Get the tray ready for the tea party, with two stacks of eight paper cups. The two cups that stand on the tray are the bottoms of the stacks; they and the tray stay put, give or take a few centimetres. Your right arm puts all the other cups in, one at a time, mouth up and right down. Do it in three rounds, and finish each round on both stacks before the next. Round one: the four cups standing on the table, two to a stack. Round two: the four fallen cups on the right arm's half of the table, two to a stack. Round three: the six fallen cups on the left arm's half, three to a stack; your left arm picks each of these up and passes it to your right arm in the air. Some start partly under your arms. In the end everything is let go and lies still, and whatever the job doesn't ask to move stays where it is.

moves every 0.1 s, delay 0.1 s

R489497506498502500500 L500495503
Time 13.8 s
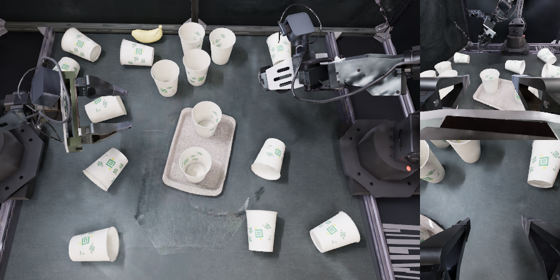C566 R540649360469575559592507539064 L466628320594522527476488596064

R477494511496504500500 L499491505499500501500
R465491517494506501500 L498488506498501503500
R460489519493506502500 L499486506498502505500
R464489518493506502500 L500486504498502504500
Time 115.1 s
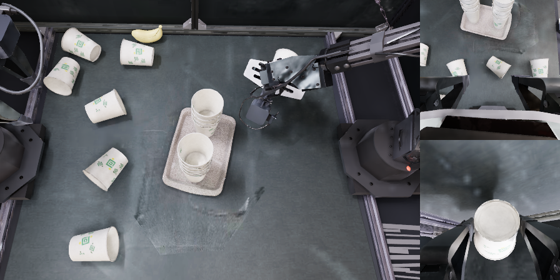C566 R553667367529582548412503548055 L432611311547588503499498600063

R496500497
R496499498
R496499499
R495499498
R496499499
R497499499
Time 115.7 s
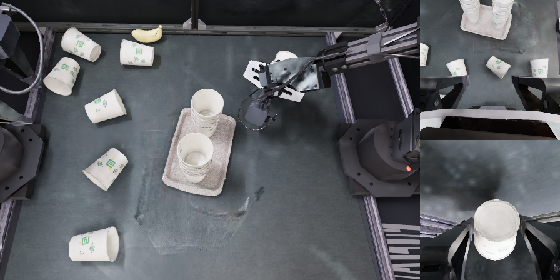C566 R553667367529583548413502549055 L432611311547588503499498600063

R497499500
hold
R498499500
hold
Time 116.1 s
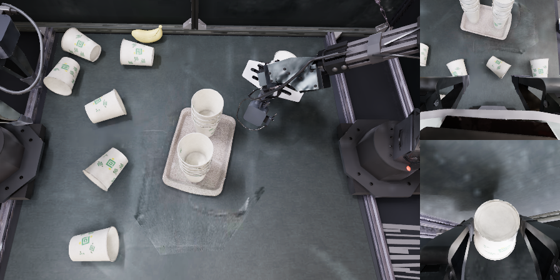C566 R552667367528583548413502548055 L432611311547588503499498600063

hold
R502506499
R503511500499500499490
R503515499
R503517499
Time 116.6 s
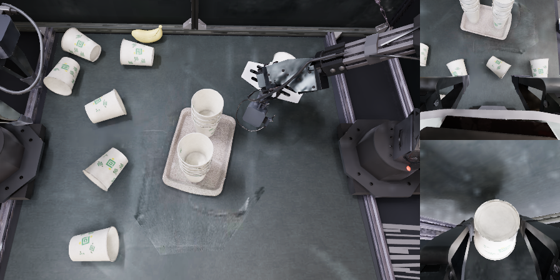C566 R551669366528583548413502548055 L432611311547588503499498600063

R503515500
R503512500499500500490
R505508500
R505505500
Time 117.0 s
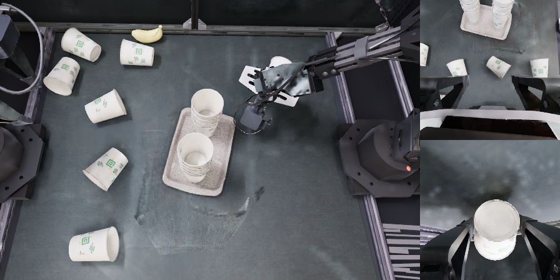C566 R550673366527584548412501548055 L432611311547588503499498600063

R506503500
R507503500
R507503499
R506502500
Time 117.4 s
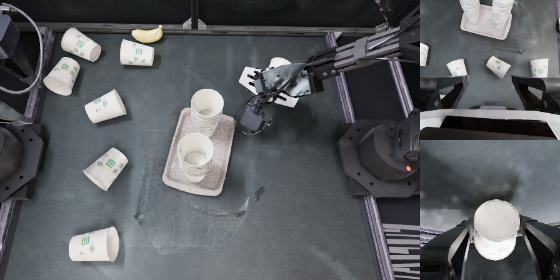C566 R551674366528584547412502548055 L432611311547588503499498600063

R503501501500500500514
R502501501500500500510
R501500500500500500507
hold
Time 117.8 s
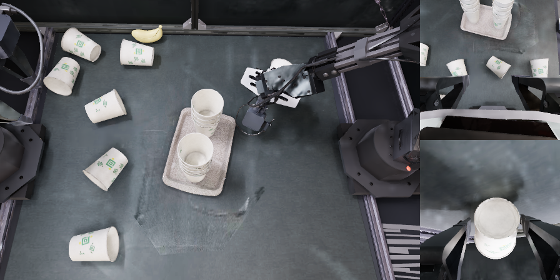C566 R552674366528584547412502548063 L432611311547588503499498600063

hold
hold
R496491498501500501500
R492483496501500502500
R488468493501499503500
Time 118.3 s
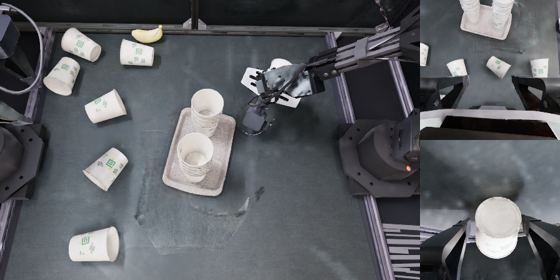C566 R553673366529583547413503549063 L432611311547588503499498600063

R482456490501498505500
R497455496495503505466
R513459503490507505466
R525470509485510506479
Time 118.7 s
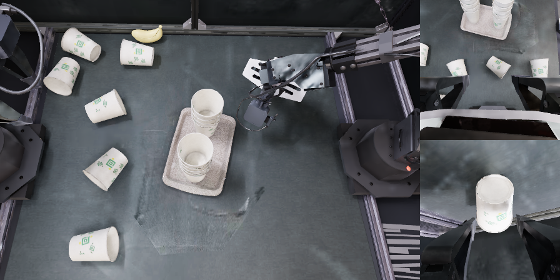C566 R553660364528586542414503551033 L432611311547588503499498600063

R527480510482509507500
R525489510481508508500
R523493509481507509500
R521496511481507510500
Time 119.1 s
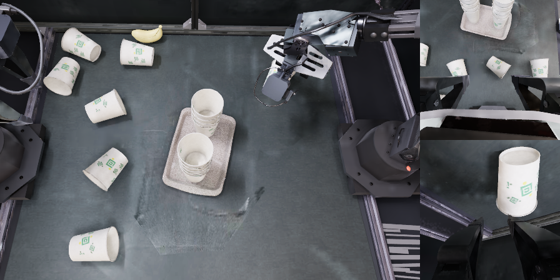C566 R564656367527595518419512558030 L432611311547588503499498600063

R519497512481507510500
R517498514481508509500
R516499514481508509500
R513506516481506510500
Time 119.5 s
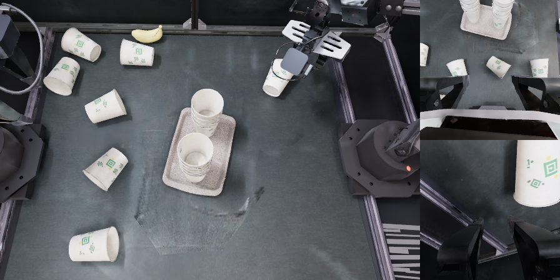C566 R573656371519598492423520561030 L432611311547588503499498600063

R512511518480506510500
R507521520481505510500
R502529520482504511500
R498523514487502509500
